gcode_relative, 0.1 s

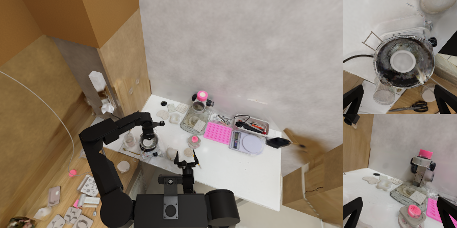R 356 -100 183, 99 3 14, -1 -97 24, 98. L 489 134 202, 2 0 -100, -99 -16 -2, 94. Camera -99 7 1268, 57 -2 -82, -2 -100 1

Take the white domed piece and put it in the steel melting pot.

T1 G91 G1 X0.0 Y0.0 Z0.0 A0.0 B0.0 C0.0 S99.8
T2 G91 G1 X0.0 Y0.0 Z0.0 A0.0 B0.0 C0.0 S94.9
